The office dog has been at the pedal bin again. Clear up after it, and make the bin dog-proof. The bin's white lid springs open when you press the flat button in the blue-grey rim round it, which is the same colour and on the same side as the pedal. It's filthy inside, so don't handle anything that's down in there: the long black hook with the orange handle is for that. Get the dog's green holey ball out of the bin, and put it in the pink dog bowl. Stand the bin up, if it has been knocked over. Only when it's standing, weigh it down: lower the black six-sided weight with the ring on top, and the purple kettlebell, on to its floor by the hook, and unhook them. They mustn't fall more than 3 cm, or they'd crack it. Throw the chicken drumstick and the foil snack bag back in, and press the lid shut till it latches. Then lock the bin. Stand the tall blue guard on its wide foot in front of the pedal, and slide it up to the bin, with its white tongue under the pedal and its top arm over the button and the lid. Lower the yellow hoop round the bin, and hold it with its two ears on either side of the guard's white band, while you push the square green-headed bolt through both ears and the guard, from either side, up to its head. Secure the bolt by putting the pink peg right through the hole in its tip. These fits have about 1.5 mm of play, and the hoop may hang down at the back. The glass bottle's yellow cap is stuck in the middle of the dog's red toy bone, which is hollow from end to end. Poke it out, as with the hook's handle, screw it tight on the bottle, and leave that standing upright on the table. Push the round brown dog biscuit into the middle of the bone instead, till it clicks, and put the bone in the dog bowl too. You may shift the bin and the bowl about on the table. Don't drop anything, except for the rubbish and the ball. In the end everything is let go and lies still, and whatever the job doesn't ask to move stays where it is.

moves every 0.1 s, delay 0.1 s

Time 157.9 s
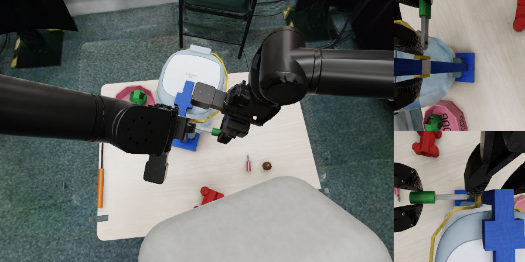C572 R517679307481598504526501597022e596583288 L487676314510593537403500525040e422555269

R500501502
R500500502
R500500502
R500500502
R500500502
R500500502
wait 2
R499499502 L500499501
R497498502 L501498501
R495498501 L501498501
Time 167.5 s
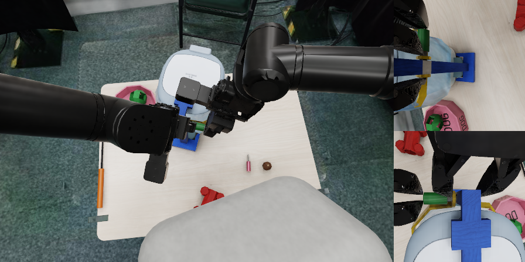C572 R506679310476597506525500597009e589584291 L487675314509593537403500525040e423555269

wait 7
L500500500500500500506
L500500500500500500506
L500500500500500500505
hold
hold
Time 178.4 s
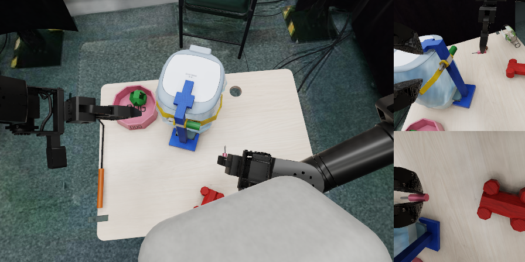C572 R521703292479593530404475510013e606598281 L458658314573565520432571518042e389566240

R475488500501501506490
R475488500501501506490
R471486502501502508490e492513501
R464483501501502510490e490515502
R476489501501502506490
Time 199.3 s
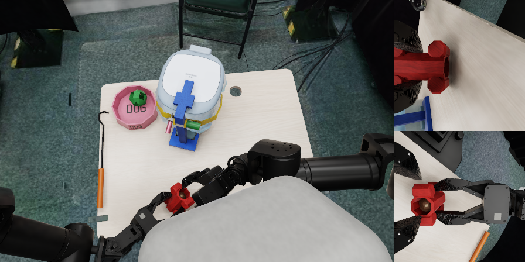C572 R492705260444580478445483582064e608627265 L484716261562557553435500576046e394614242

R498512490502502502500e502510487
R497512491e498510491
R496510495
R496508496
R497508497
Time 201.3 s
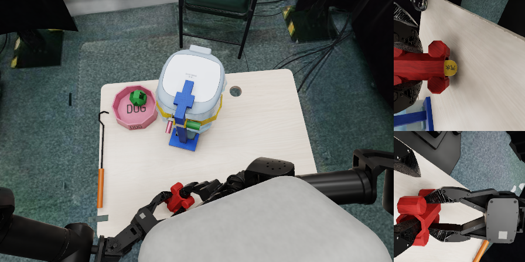C572 R490712255442579481447480582070e608632260 L485715261563557554435500576046e394614242

R514477512 L498502499
R515474513 L498502499
R510484510 L499502499
R504494505e504499496 L499502499
Re501503496
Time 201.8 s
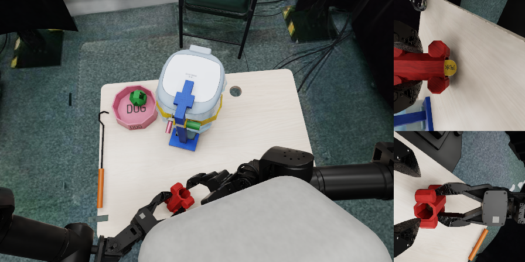C572 R495702259441579482447480582070e614626261 L485715261562557553435500576046e393614242

hold
hold
hold
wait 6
R515487505499501498500 L504489504
R529473510498502497500 L508479507
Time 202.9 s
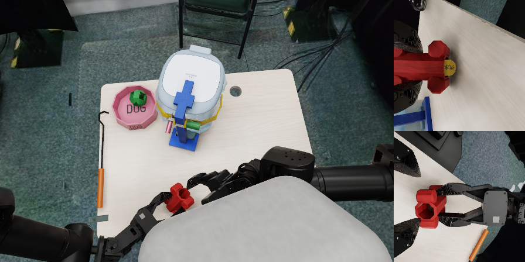C572 R496702259442579481447481583070e615626259 L485715260562558553435500576046e393613242

R535480509497504495500 L506476513499497499490
R535495502496506494500 L501482515498495498490
R536503495495506493500 L498485515497494498490
R536504494495506492500 L494491517495492498490
R536503494495505492500 L491496518494490497490
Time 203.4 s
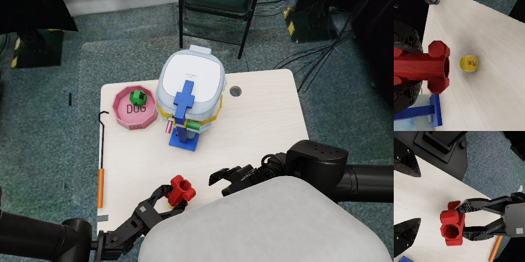C572 R512697261448583481452490587070e624617255 L486708266560558555431504572046e391608242

R535503494496505492500 L488498520494490497490
R536504495499506492500e514490482 L488498520494490497490
R535503495501506492500e513490481 L489497521495489497490
R536504493501505491500 L490497520495489497490
R535503494502505491504 L490497520494490497490
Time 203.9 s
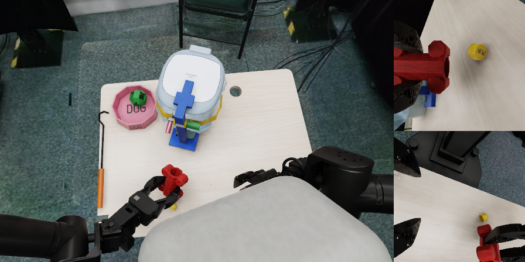C572 R533699260461591483461501592070e632610247 L479707275552562559418516555046e389605240

R536504493502505491500 L489497521494490497490
R535504493502505491500 L489496522495489497490
R535504494502506491518 L490497521495489497490
R534504494503506492517 L490497520494490496490
R535505494503505491514 L490496521494490496490
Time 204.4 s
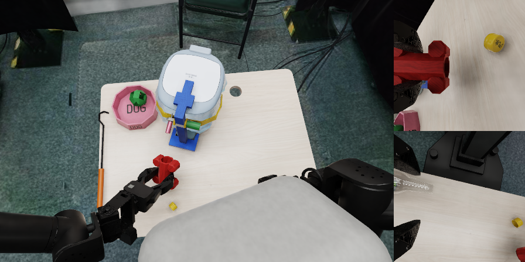C572 R552701258475596490471502596080e637604241 L473708284544567560411526536046e388603239

R536505492502505491509 L489496521495489497490
R535504492502505491500 L490496521495489497490
R537504494502506491500 L490497520495490497490
R535504494502506491500 L490496522495490497490
R537505494503506491500 L490496521494490497490
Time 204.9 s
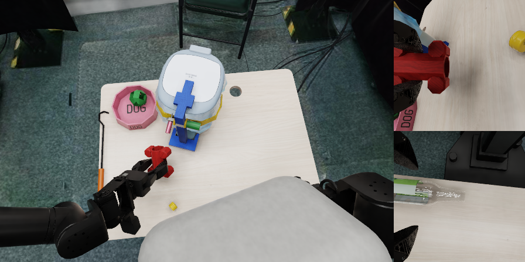C572 R568703256489599496479502598092e640598235 L468708292537571560407534517046e387601239

R535505493503505492500 L490496521495490497490
R521503494501503495500 L488496525494488496490
R506501498 L485497529492485496490
L484495533492484496490
L485494533492485496490
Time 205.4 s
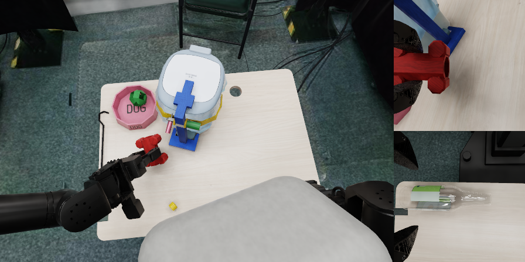C572 R582704254500600500487500599092e641594231 L460708303527578556409540487046e387598240

L485495532492485495490
L485494534493485495490
L485495533492485496490
L485495533492485496490
L485495534492485496490
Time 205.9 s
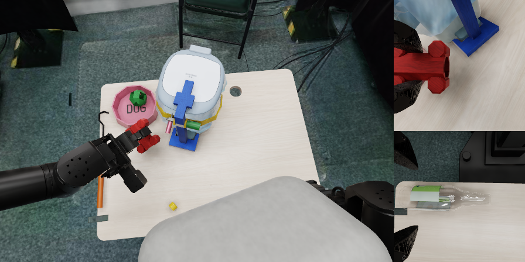C572 R581704254500600500486500599092e641594231 L451708316519586548421542455046e389596244

L484496533492485496490
L484495533492485496490
L484495533492485496490
L485496530493486497490
L487497526494488497490
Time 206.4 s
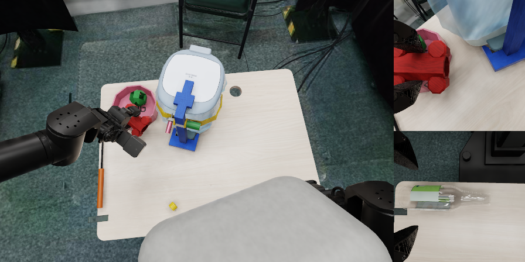C572 R581704254500600500486500599092e641594232 L442708330514592538440538429046e393595250

L491499519495490497490
L494498513498494499490
L496499510498496499490
L496500509497496498490
L495499510497495499490
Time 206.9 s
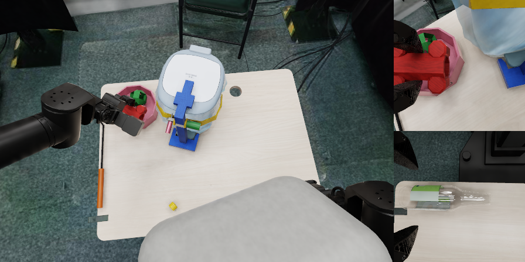C572 R581704254500600500486500599092e641594232 L438707337512594533451535420046e396596254

L496498508498496499490
L498498507499497499490
L497499506499497499490
L498500506498497499490
L497499506498498499490
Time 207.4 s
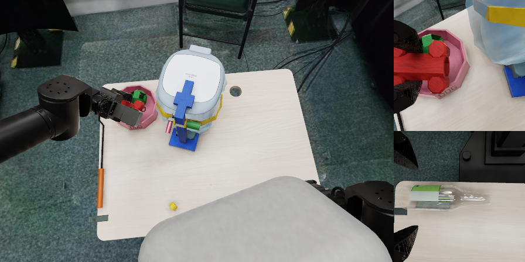C572 R581704254500600500486500599092e641594232 L436707340512595530458532415046e398596256

L498499506499498499490
L499499504
hold
hold
hold
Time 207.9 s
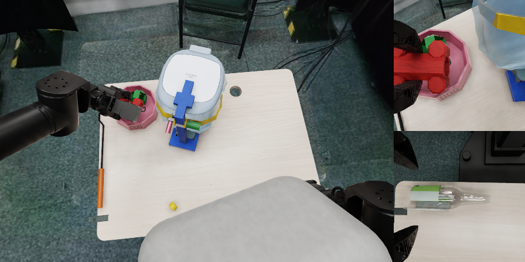C572 R581704254500600500486500599092e641595232 L435707342512595528461531413046e399597257

R500512500 L501508503
R501525500500501500500 L503517505
R502531497499502499500 L503521504
R502531496499503499500 L503520504
R501525496 L501516503
R501520496 L501514502
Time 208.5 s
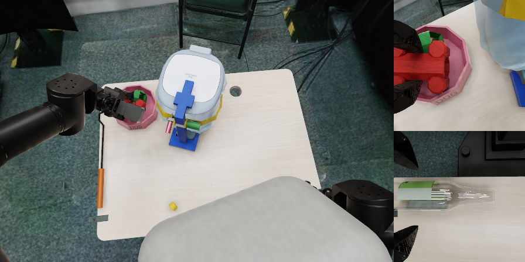C572 R581716255500600501489499599092e639601235 L436715344512595529461531413046e403601260

R500517498 L501512501
R501516497 L502514499
R501510497499500500460 L503516496
R501504497499500500460 L501518494
R500500500 L500500500500500500490
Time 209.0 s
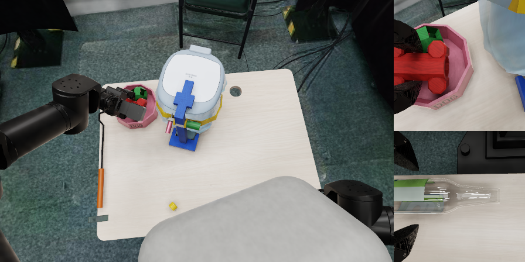C572 R582723255500600501489499599081e638605236 L436718347513594531461533414047e405604262

R500500500500500500514 L500500500
R500500500500500500528
R500500499500500500524 L498500501
R500500499500500500511
hold
